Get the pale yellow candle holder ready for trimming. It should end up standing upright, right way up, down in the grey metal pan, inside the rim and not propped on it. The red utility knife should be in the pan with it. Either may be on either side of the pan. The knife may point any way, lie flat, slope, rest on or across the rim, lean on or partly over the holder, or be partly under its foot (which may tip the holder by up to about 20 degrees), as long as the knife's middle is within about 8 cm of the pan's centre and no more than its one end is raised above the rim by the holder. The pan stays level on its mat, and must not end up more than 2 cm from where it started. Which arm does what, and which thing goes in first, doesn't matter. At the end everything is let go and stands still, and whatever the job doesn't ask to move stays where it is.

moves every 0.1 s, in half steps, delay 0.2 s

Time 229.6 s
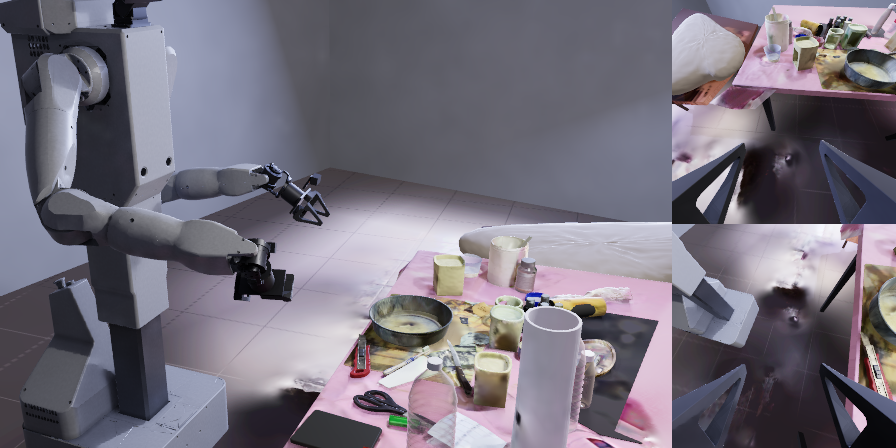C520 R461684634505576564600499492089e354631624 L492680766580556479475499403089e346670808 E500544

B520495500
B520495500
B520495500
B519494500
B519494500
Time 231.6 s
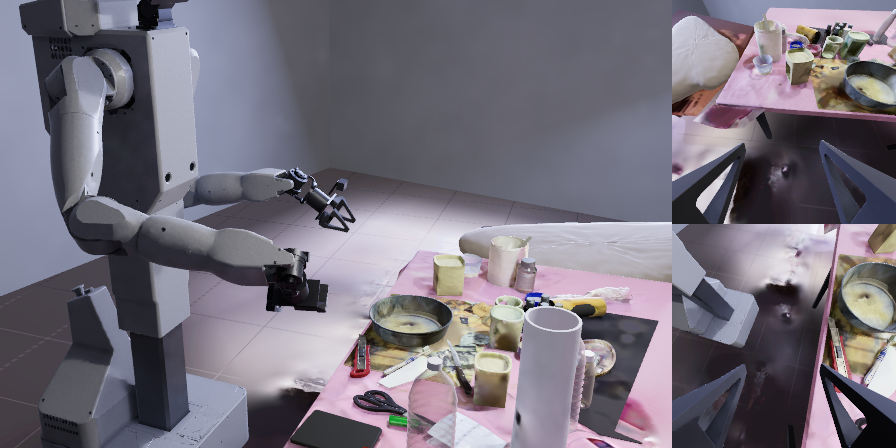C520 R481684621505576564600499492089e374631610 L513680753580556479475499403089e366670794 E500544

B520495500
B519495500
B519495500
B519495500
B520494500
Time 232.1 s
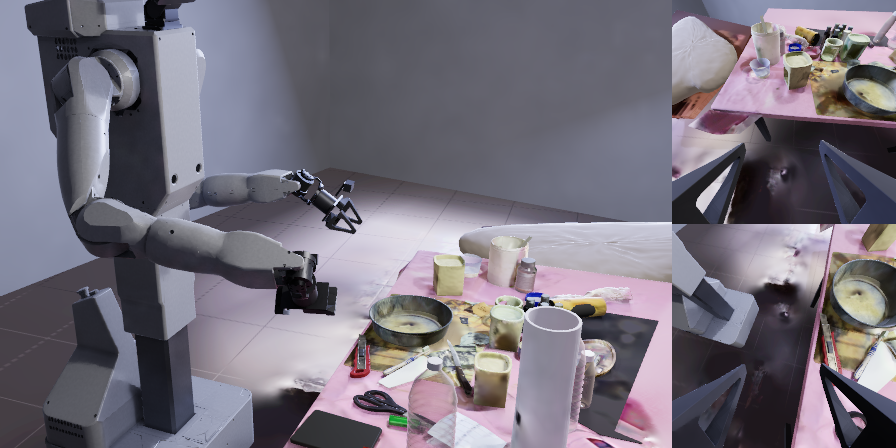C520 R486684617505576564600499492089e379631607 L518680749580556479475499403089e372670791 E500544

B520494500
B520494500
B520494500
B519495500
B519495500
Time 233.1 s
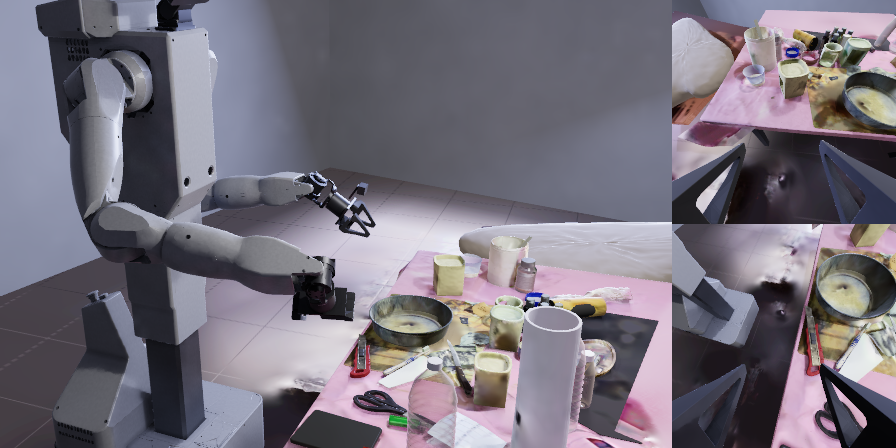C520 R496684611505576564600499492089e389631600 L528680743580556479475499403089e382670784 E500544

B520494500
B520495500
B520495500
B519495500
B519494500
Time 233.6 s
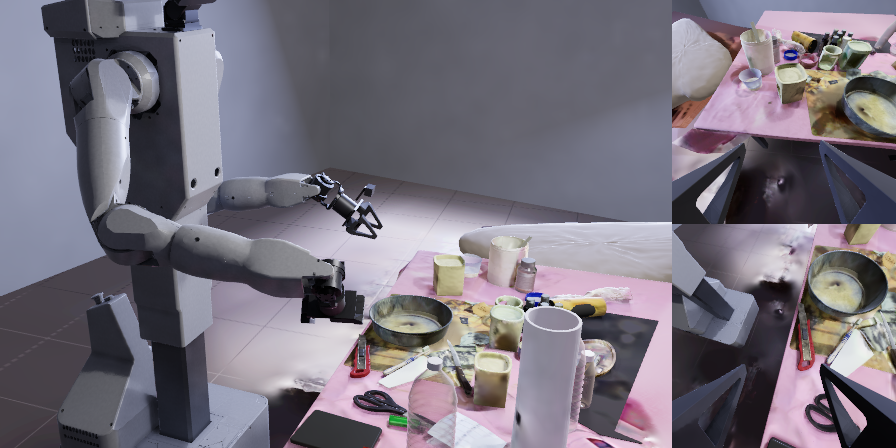C520 R501684607505576564600499492089e394631597 L533680739580556479475499403089e387670780 E500544

B519494500
B519494500
B520495500
B520495500
B520495500
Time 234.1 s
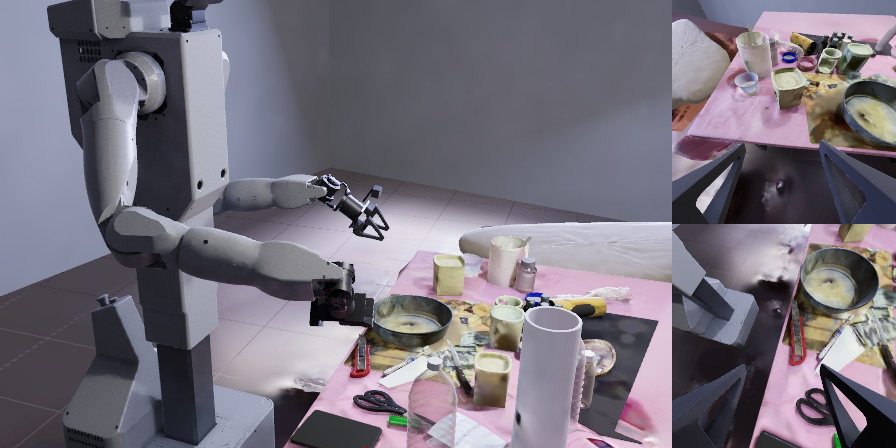C520 R506684604505576564600499492089e399631593 L538680736580556479475499403089e392670777 E500544

B520495499
B515496500
B510497500
B505498500
hold
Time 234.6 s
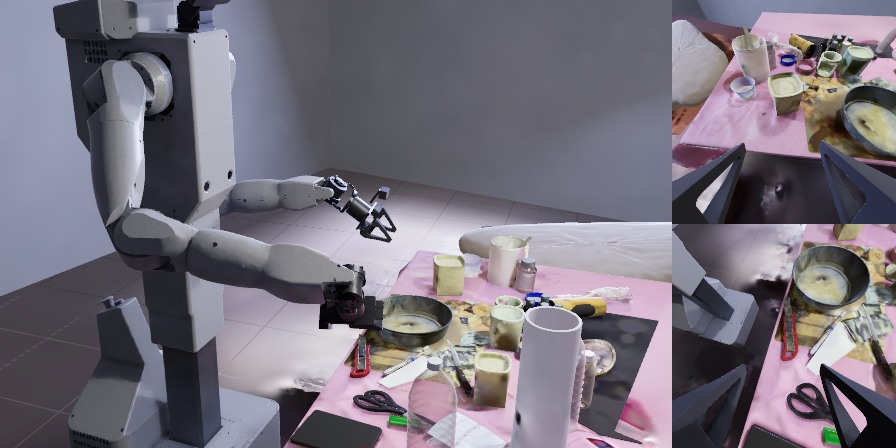C520 R511684601505576564600499492089e404631590 L543680732580556479475499403089e396670774 E500544

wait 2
R502506506 L509504495500496500500
R504514509500498500500 L517510489500492500500
R508530521499496498491 L535524474498484501500
R512546530499494498491e516500507 L549528460497480499500
R509534529500496500495e513494501 L536520460497488499500e536502465
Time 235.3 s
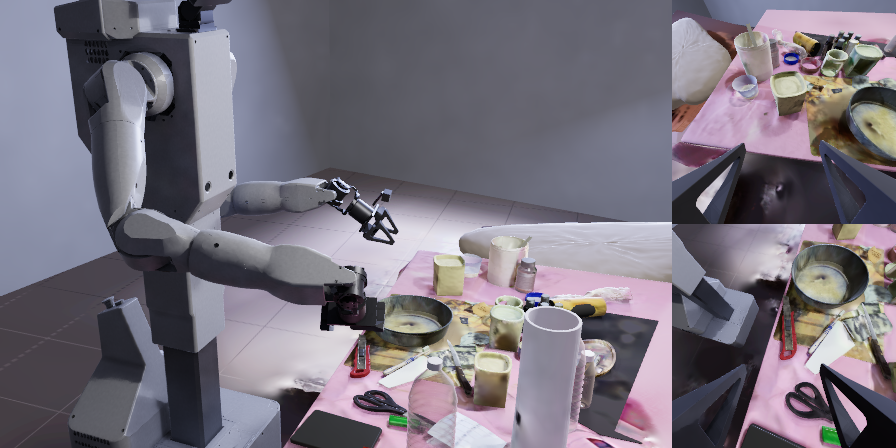C520 R512685600505577564600499493087e405631590 L545682733581557483480500402089e398670770 E500544

R509532524501496502491 L536518460497488499500e540502476
R517530521499498498490 L547524477500484500500
R518538525499496498495 L551536482501482502500
R508528521 L530510471497492499500e534500483
R507524523500496500493e515496505 L524506478e531500507
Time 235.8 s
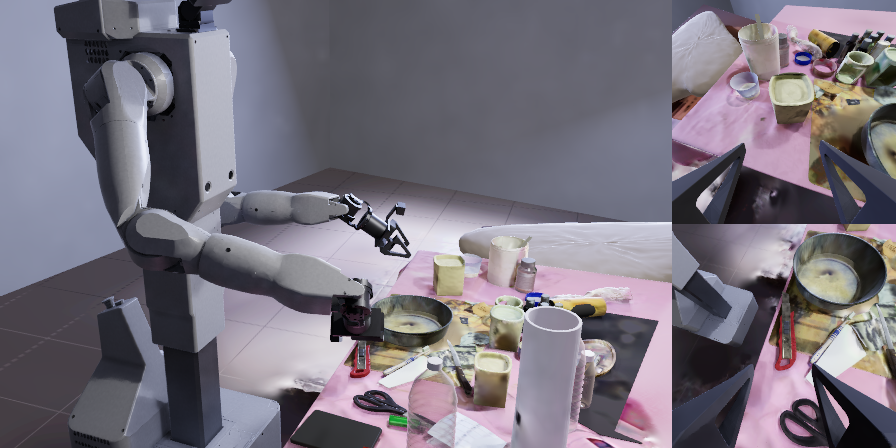C520 R514695606503577564600498496070e409632593 L555690726582557496495500400089e407670760 E500544

R507520517500498500493e513494501 L528514494499496498500
R507514508 L531520507502492499500
R510510503 L523512493e531500507
R509510507499498498500 L518506485498498501500e527500515
R506510510 L517506493
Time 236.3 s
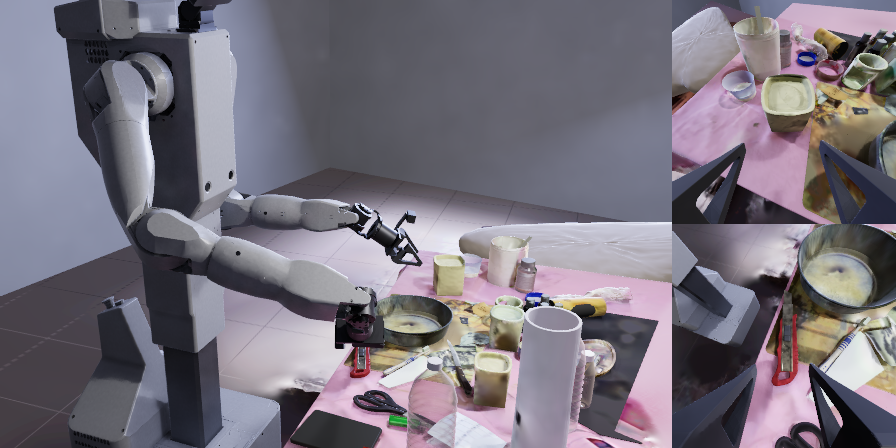C520 R515702611501577564600500499063e412633595 L562694723582557500500500400089e414670756 E500544

R507508512 L518506508
R504510509 L516508502
R502512506e510492498 L515508501e519500516
R502510506e509490496 L513506501e521500520
R505502502 L510500505
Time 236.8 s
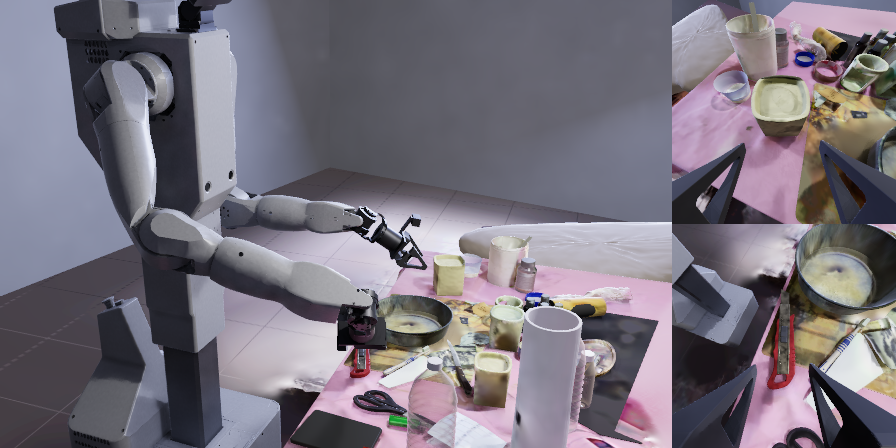C520 R516704612501577564600499500063e413633596 L565696720582557500501499400089e418670758 E500544

R507496497 L505498502
R506496498
R502496499
hold
hold
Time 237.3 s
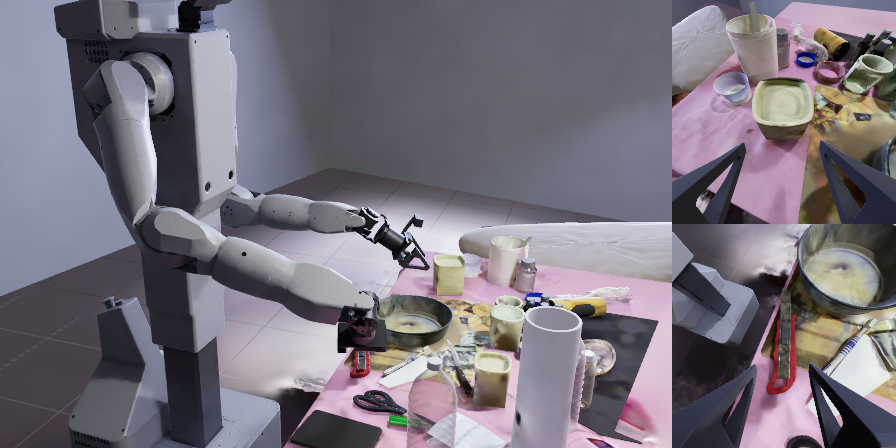C520 R516705613500577563600499501063e414633596 L566696721582557500501499400089e421670760 E500544

R502504506 L506502498
R502510510 L513504499
R503522525503502501500 L523510498
R502532533 L534514500501502497500
R503538542 L539518500e539494511
R500540543503502501500 L536518505
R496530529 L523510504
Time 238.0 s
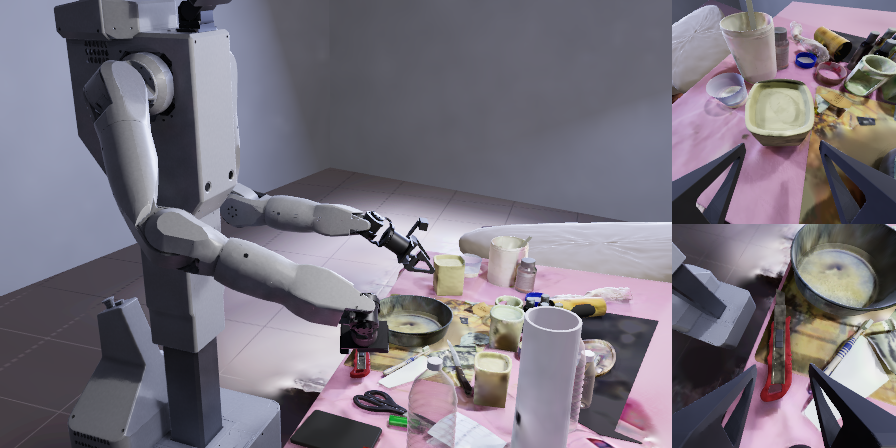C520 R518707616503577564600498498063e415634598 L571699720583556500500499400089e424670759 E500544

R493524520 L522510502
R495522515 L523512500
R496520512 L522514500
R496518512 L520508501
R494516513 L516508502
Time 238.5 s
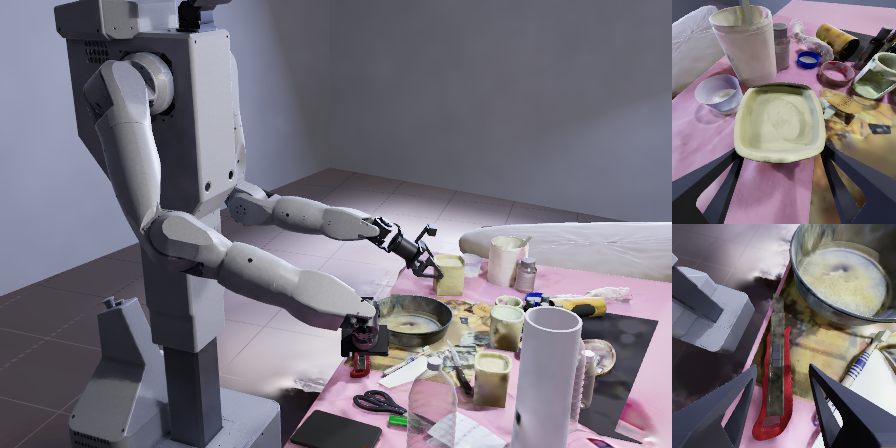C520 R518713622504576565600498497063e416636601 L577703721583556500500500400089e431669760 E500544

R497514514 L513508501
R496514512 L513508501
R497512508 L511504500
R495512508 L511504502
R495514508 L511504502
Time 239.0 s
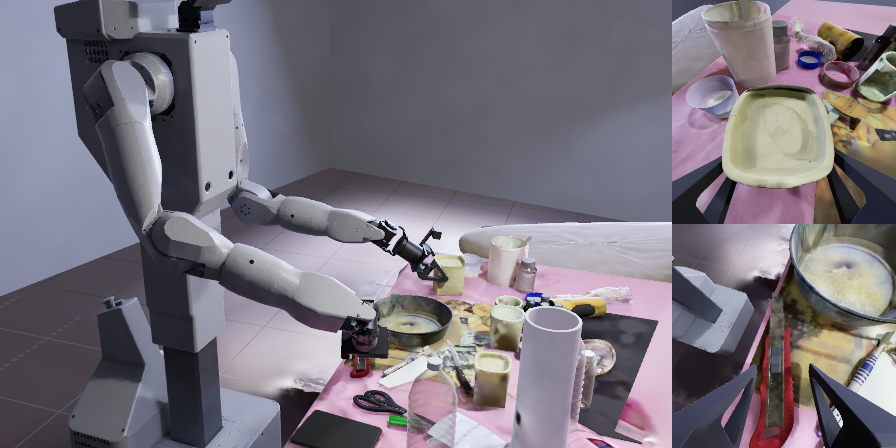C520 R519715624503576565600498497063e417637602 L580705721583556500500500400089e434668759 E500544

R494512507498498501460 L507504502500500500460
R493508505498498501460 L503500501500500500460
R495506504500500500460 L500498500500500500460
R496506501501500502460 L500500500500500500460
R497506503501500502460 L500500500500500500460
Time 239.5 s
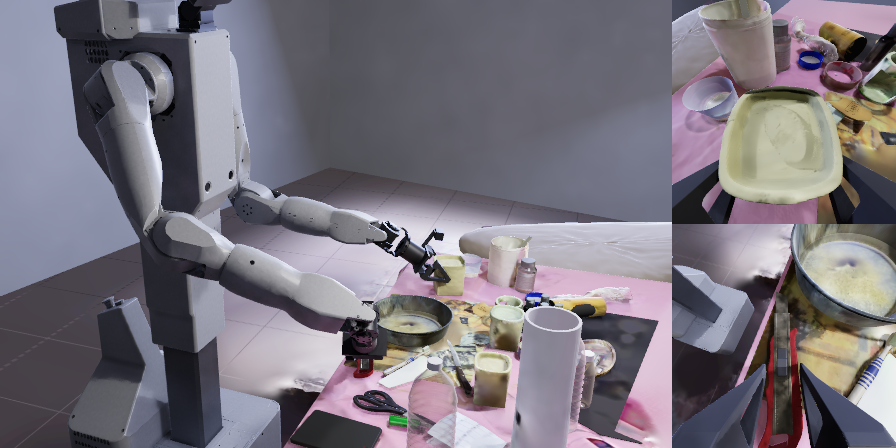C520 R518716624503576565600498497041e417637603 L582706721583556500501500400082e435667759 E500544

R497504503500500500460
R497504503
R496504501
R496504501
R496504501
R498502501
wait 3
R496488500 L501490502
R494476500 L500482500
R492442497 L500460500
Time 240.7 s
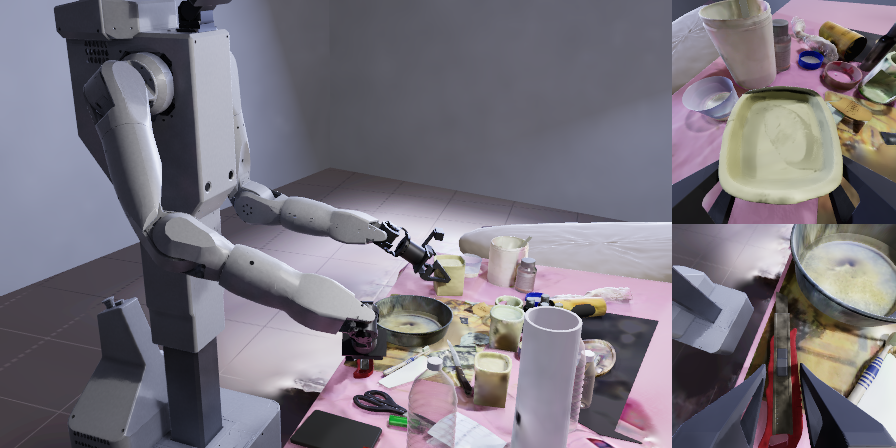C520 R518716625504576565600498497041e416637602 L582706721583556500501500400082e435668759 E500544

R496410489 L502438499
R508402488497508499490 L503426497499506496490
R524406491494516500490 L504420494498510494490
R540432510492522501490 L494438490498520494490
R556452528490528502490 L486458491500528494490
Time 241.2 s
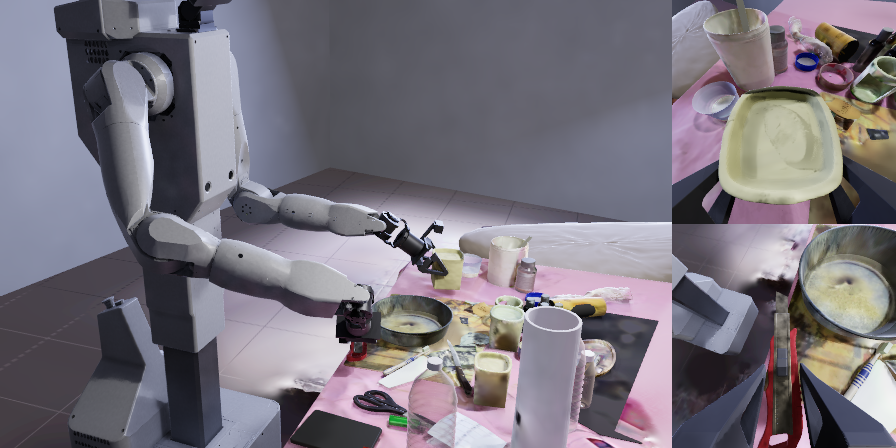C520 R515705626502578563600501495041e410636597 L580699720581559498497500400082e434668761 E500544

R564462537488530502490 L479472489500534496490
R567462540488532502490 L478478493501534497490
R569462540488532502490 L481472495500536496490
R566462539489532504490 L484466493500536494490
R566462539487532505490 L484466491500536494490
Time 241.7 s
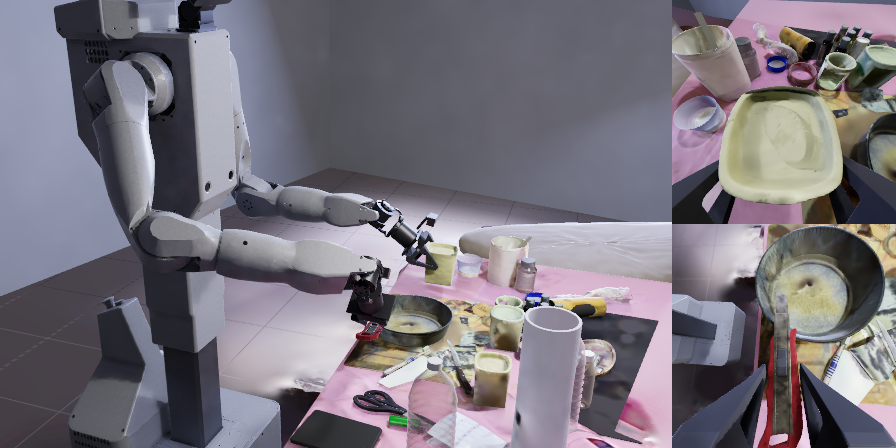C520 R526699633514584552595504468041e412635598 L574694715577559475470498405082e434667775 E500544

R567462540486532503490 L482468492500534496490
R565460541488530502490 L481470490500534496490e530470583
R557462536492524501490 L486470491500530494490e531470574
R546468525494518500490 L497470497500522494490
R541472516494516500490e531502529 L504466499497516493490
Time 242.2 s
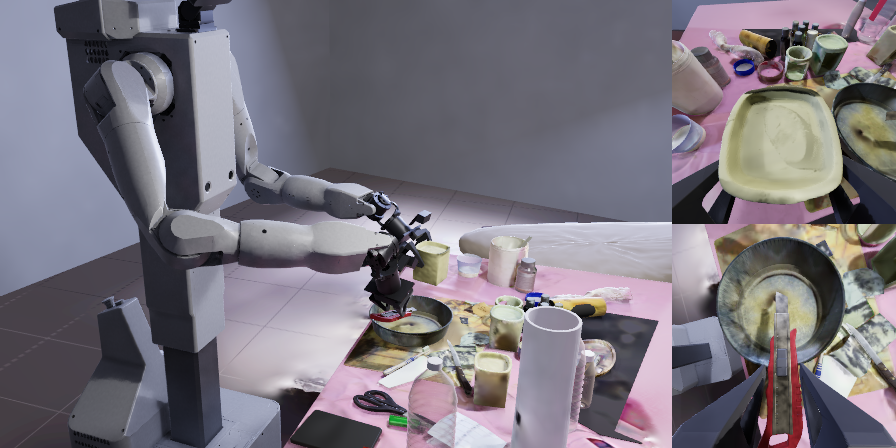C520 R539695642521591536582504442041e421637605 L566692711565559452442498419082e438663794 E500544

R535474512496516501490e526502528 L500466489495514493490
R530476510498514501490 L496470484496514495490
R524480512498510501490 L498474490498512494490
R523480508497508499490 L501472491496510495490
R520480503497506499490 L506472493496508495490
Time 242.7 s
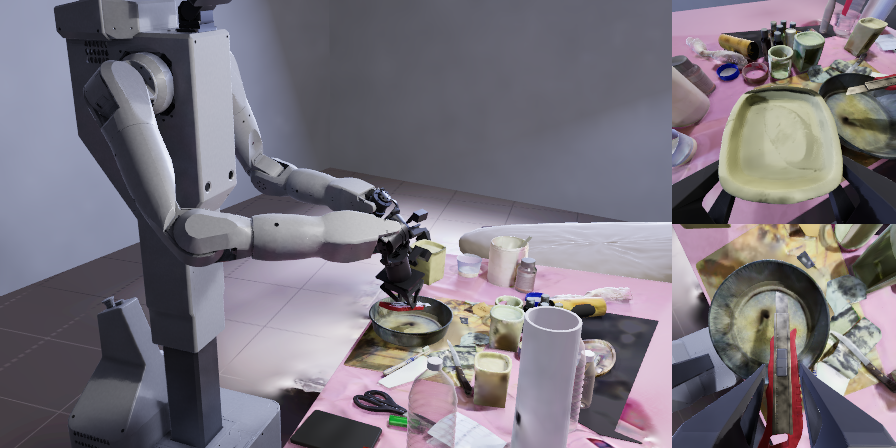C520 R546693647523593528574503432041e426638612 L563691710558559444431499427082e442659802 E500544

R522478502497508499490 L505472492496508495490e517486517
R524476501497508499490 L502472489496508495490
R523476504499508498490 L503474492498508494490
R520476503 L507476497498504494490
R516478496 L508476493496502495490
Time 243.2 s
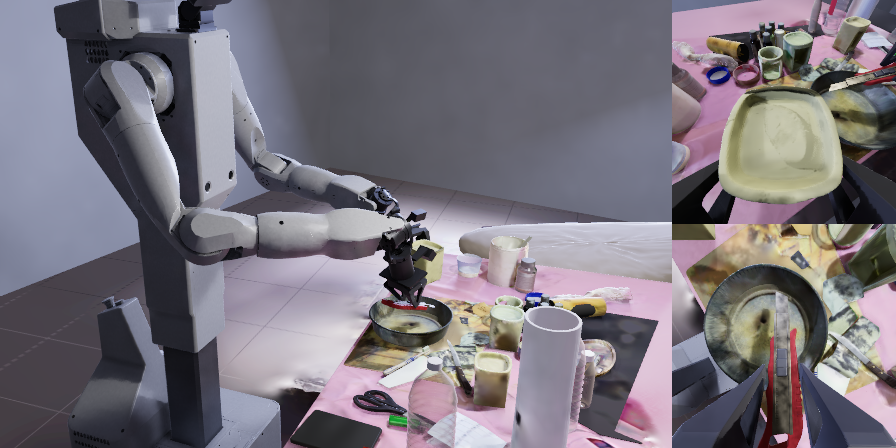C520 R548693649523594524569501428040e429638615 L562690709554559440426498432082e444657806 E500544

R510482494 L508476493496502495490
R510482492 L506476493496502495490
R510482492 L506478493496500495490
R510484494 L505482496
R507488497 L503488497
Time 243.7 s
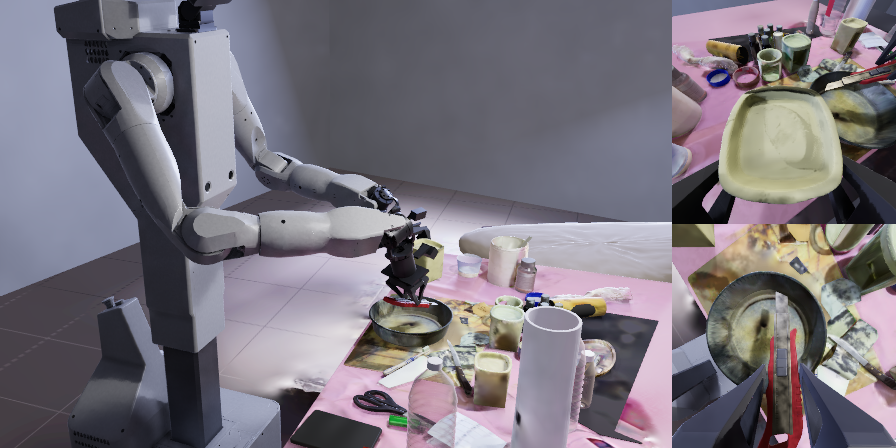C520 R549692650524594524569501427040e430638616 L562689709554558439425499433082e445656807 E500544

R502496499 L504492500
L502496499
hold
hold
hold
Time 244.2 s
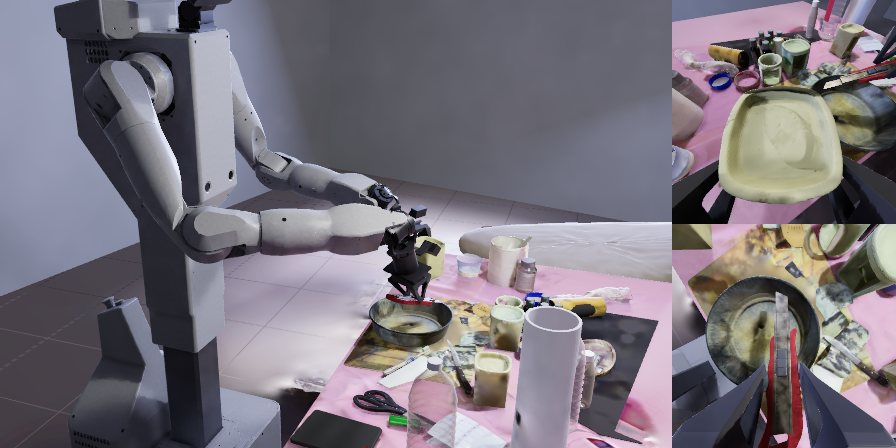C520 R550690649525594523568500427040e430638616 L563687709554557438425499433082e445656807 E500544

R497512499
R499522496
R499544492
R496564491
R494570496
R493564503
R497546503
R500534504
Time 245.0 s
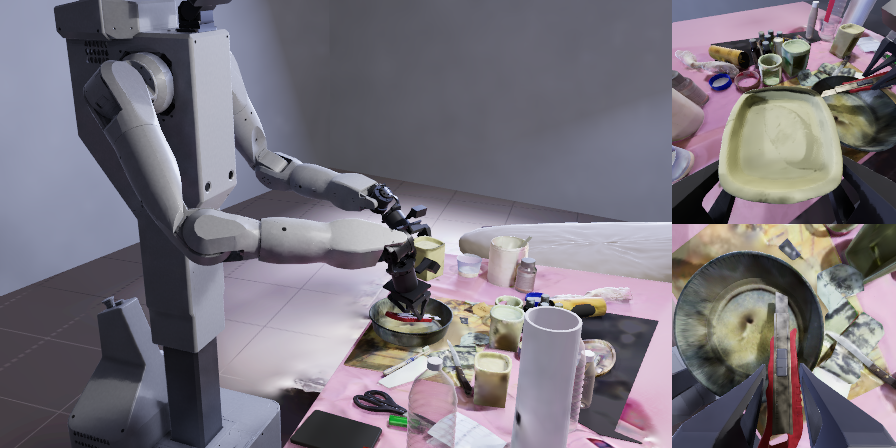C520 R550702645524594523568500426040e430640619 L563687709554557438425499433082e445656806 E500544

R502520506
R501514504
R500508500498500501516 Le505494509
R499506498498500501516 Le505494509
R501504497498500501514
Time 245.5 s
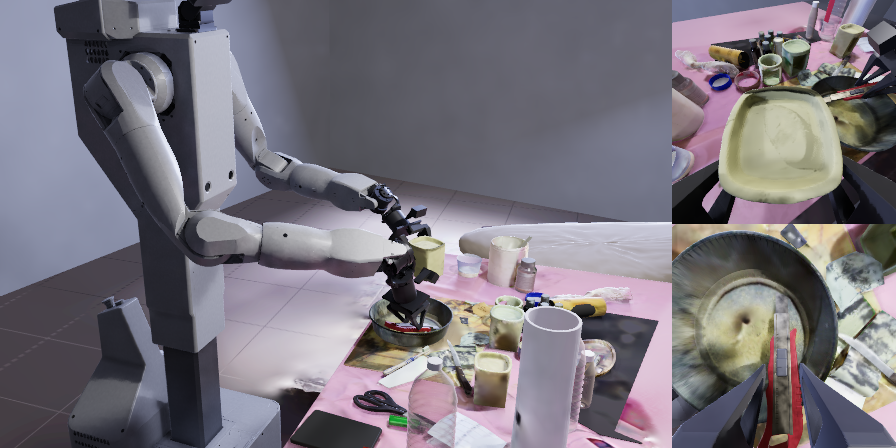C520 R550707646525594524568501427041e430641621 L563687709555557438426499433082e445656807 E500544

hold
Re499506509
Re499506509
R500500506
R493490498
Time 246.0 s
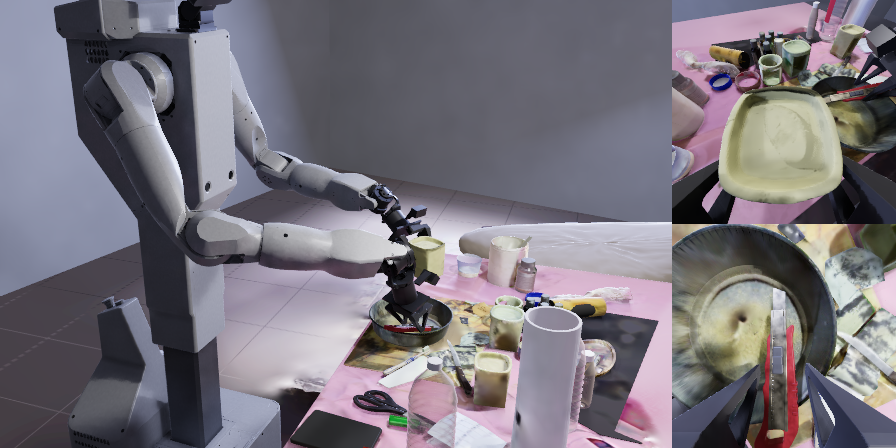C520 R551708645525594522568500426054e430642622 L563687709555557439426499433082e446656807 E500544

R491474493
R483452483501498497500 L494502490
R477438468 L491502478
R476450466501500497500 L491500478
R470458456504498494500 L484498459
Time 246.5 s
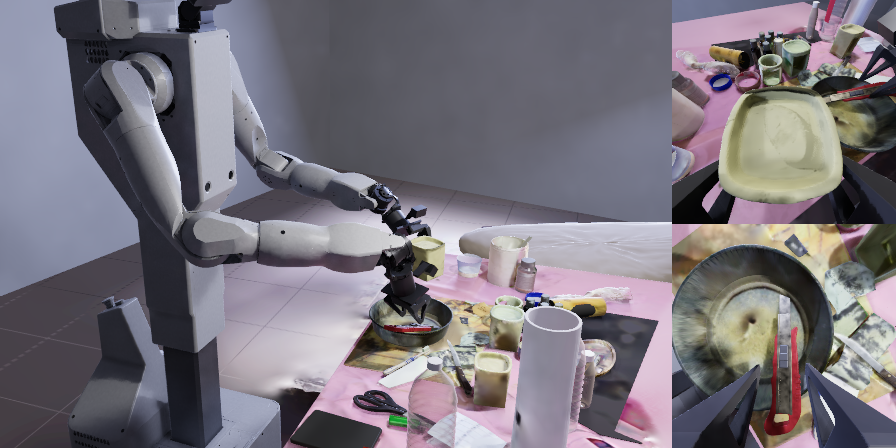C520 R549701646525594524569500428054e428641619 L563687708555557439426499433082e446656807 E500544

R458464454508494493500 L479500446
R449468451510492492500 L475500435
R449472440508494493500 L470498428
R448474439509494490500 L472498427
R448472443511492489500e432506464 L474496428
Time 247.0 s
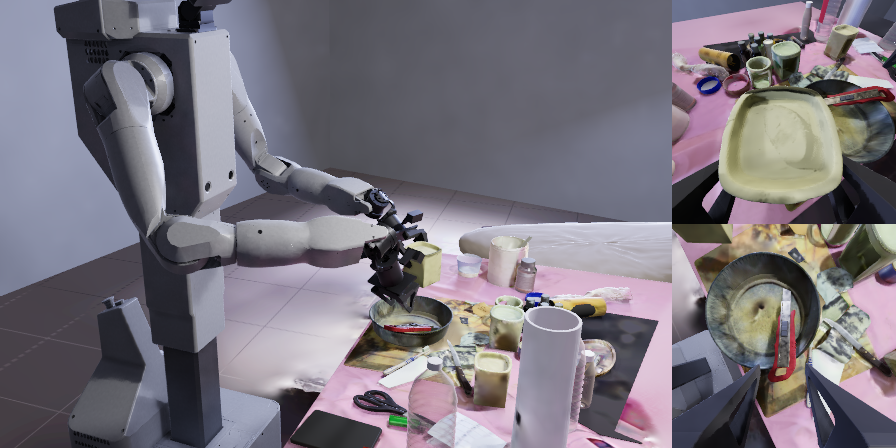C520 R540690637529590531572501431054e417641607 L558688698555557439426499433082e445659801 E500544

R464486462506494493500e455506483 L484496453
R465492464505494496500 L481498452e504504477
R461484466506492493500 L478500444e506506470
R452476461509492490500 L476498432
R462482452503496492500 L471498425
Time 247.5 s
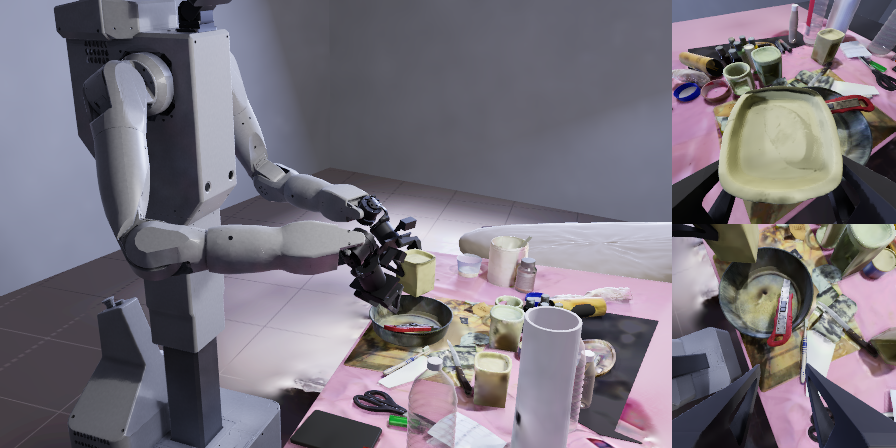C520 R531684627534585540576501435054e404640599 L553687684555557439426500433082e445662792 E500544

R470492460503498497500 L470502424
R481492478503498497500 L473506431
R490496495 L478518442
R494500500 L483530451
L491546471
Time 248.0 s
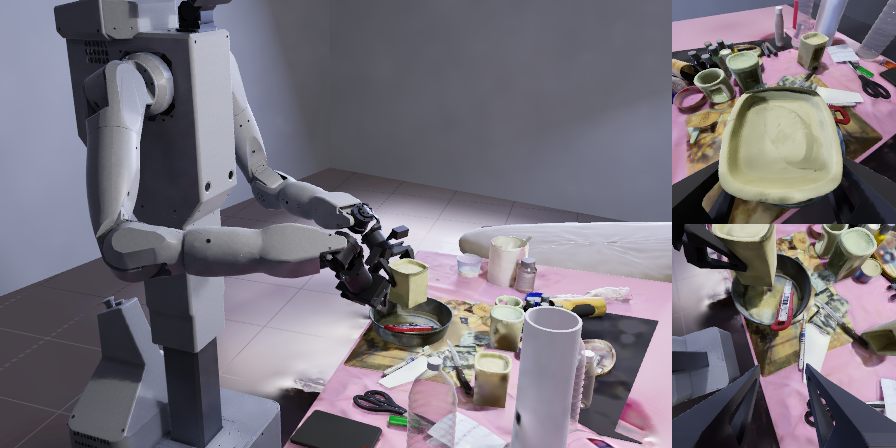C520 R524680619537581545578499437054e396639594 L546688667554557438425499434082e444664782 E500544

L495550487
L497540497
L498534501
L497528497e503498503
L496526495e503498501
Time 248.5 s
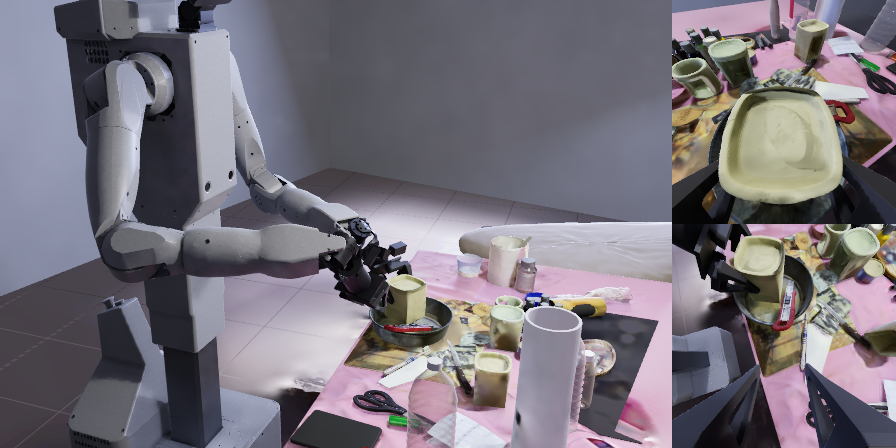C520 R524680619537581545578500437054e396640594 L546697663555557439426499433082e443665777 E500544

L497520497
L500514500
L499514498
L499516498
L497514497
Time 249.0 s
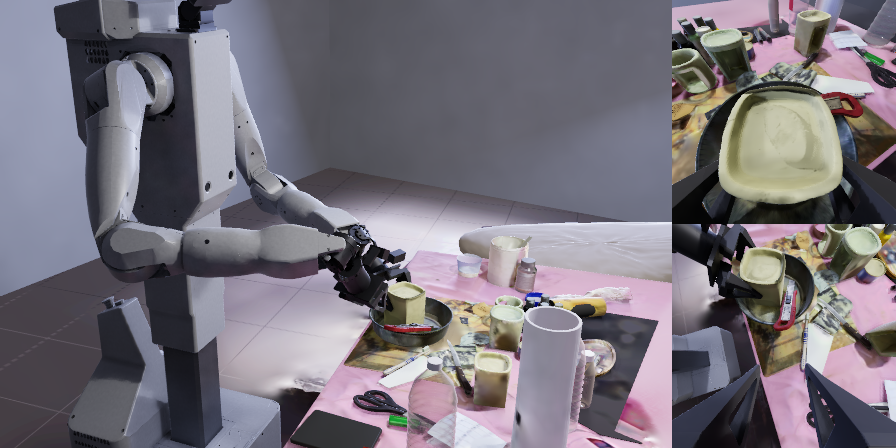C520 R524681619537581545578500438054e395640594 L545702663555557439426499433082e443665777 E500544

L496512495
L495508493
L495506493
L496504495
L496502495
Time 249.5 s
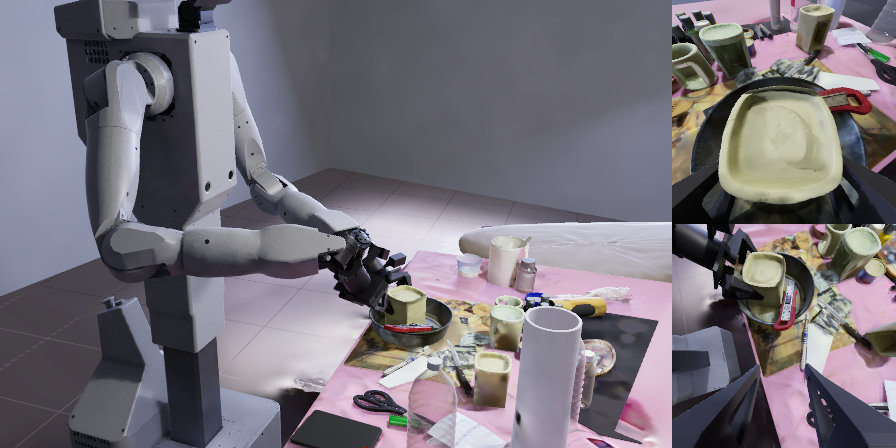C520 R524681619537581545578500438054e395640594 L545705663555557439426499433082e443665777 E500544

L496502495
L496502495
L496502495
L496500495
L497500497
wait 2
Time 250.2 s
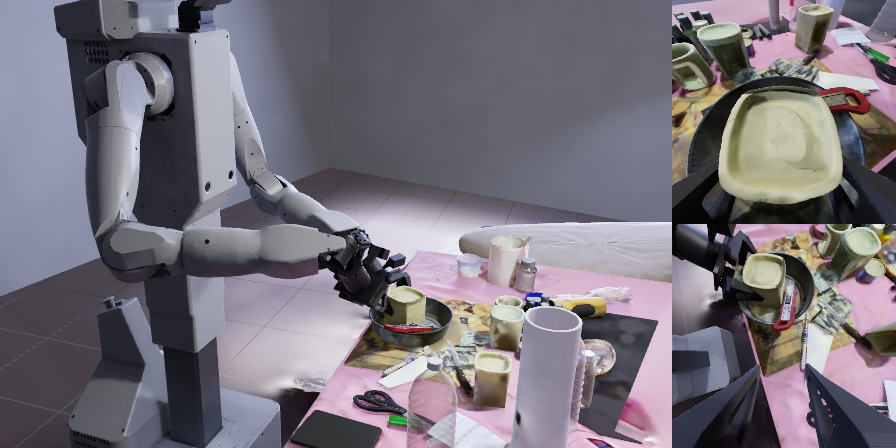C520 R524681619537581545578500438054e395640594 L545705662555557439426499433082e443665777 E500544

L500500500500502500514
L500500500500502500509
L501500502500500500508
L500506504
L497514508
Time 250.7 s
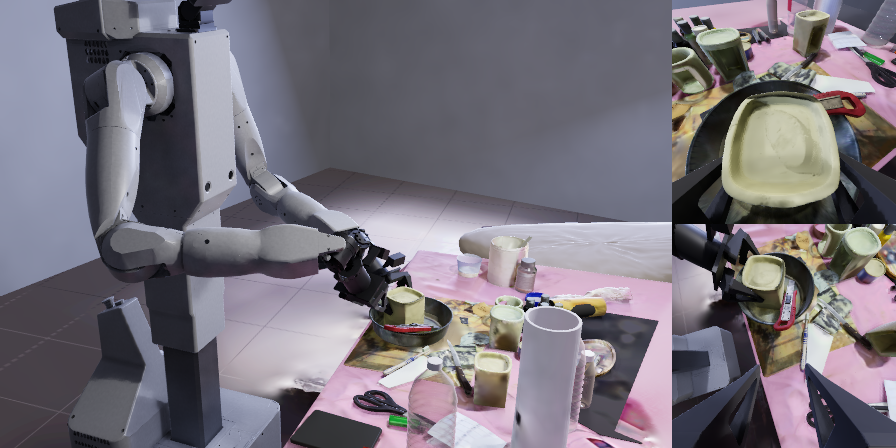C520 R524681619537581545578500438054e395640594 L545703661555555437425499434088e443665777 E500544

L496512506
L498510505
L492502507
L488496513
L479482523
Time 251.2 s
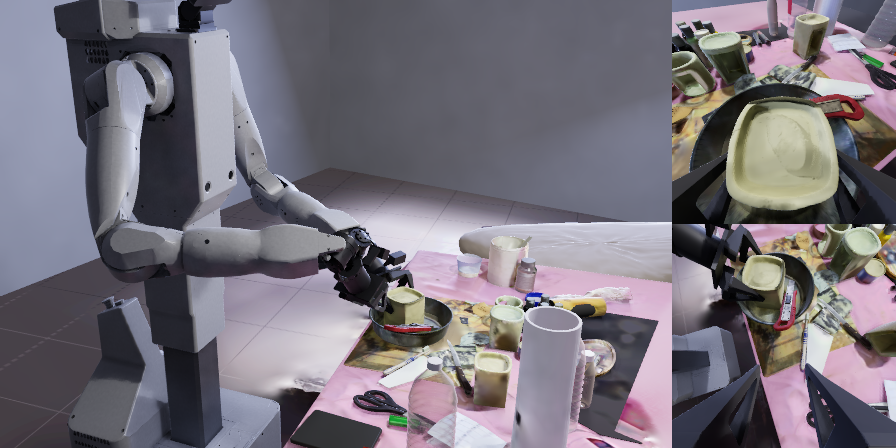C520 R524681619537581545578500438054e395640594 L545703661555555437425499434089e443665777 E500544

L474472534
L467464541
L460462546
L453450550
L448440554
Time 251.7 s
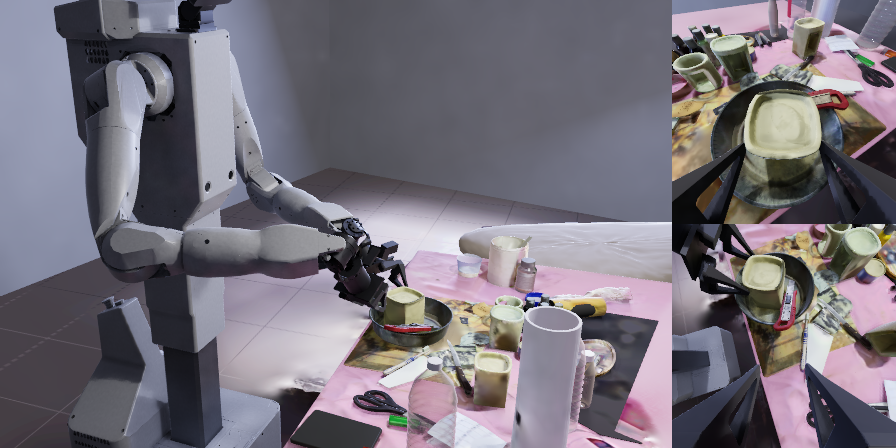C520 R524681619537581545578500438054e395640594 L540697668555556438425499434089e439665784 E500544

L449434556
L448432554
L460452541
L472468526
L485490512e503490525
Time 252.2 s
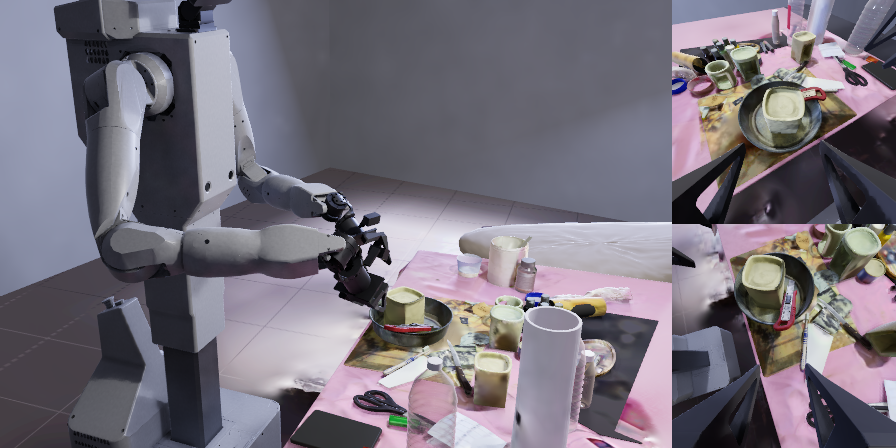C520 R524681619537581545578500438054e395640594 L528681680555556438425499434089e431664797 E500544

L495496504e510492515
L501496504
L503494501
L501496497
L502496499
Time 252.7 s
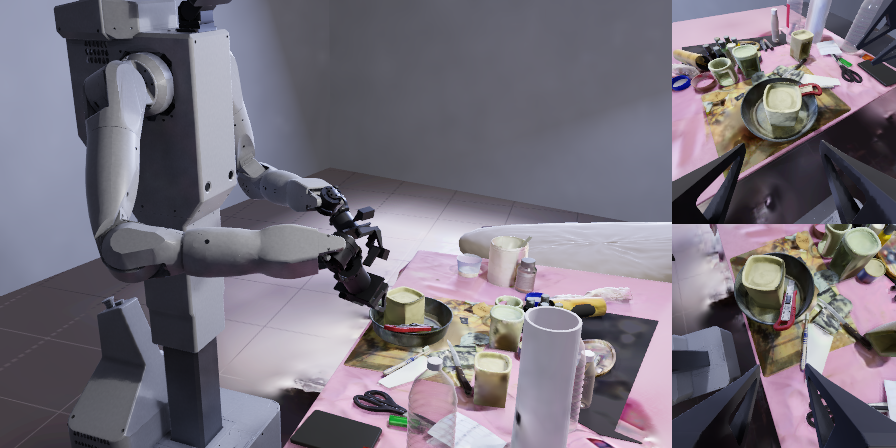C520 R524681619537581545578500438054e395640594 L525680683554557438425499434089e430663802 E500544

hold
hold
hold
hold
hold
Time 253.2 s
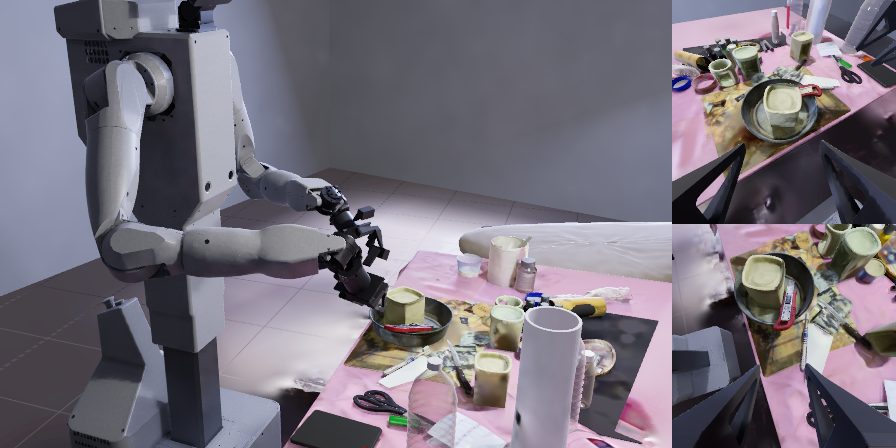C520 R524681619537581545578500438054e395640594 L525679683554557438425499434089e430663802 E500544

hold
hold
hold
hold
hold
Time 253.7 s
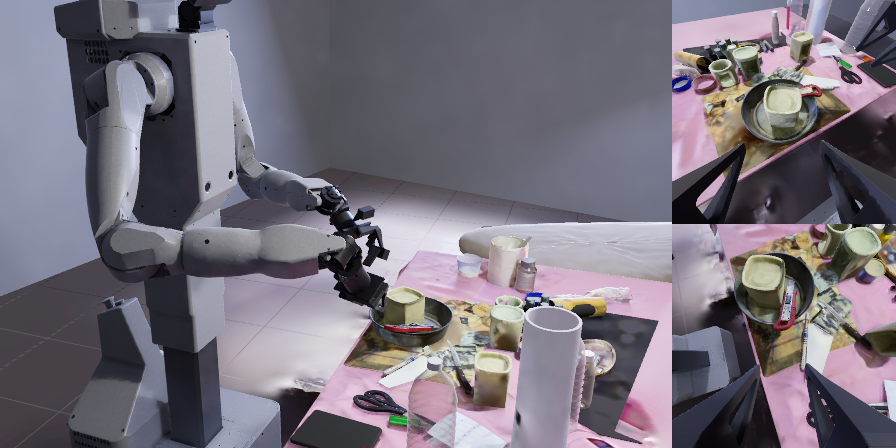C520 R524681619537581545578500438054e395640594 L525679683554557438425499434089e430663802 E500544

hold
hold
hold
hold
hold
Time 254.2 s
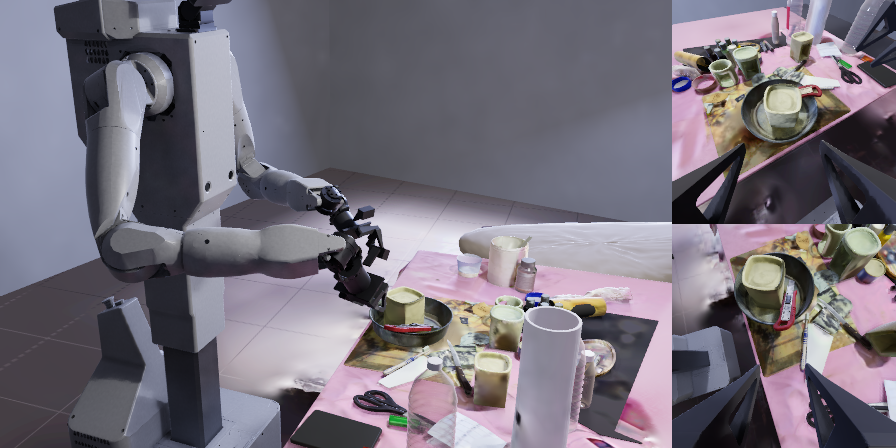C520 R524681619537581545578500438054e395640594 L525679683554557438425499434089e430663802 E500544

done
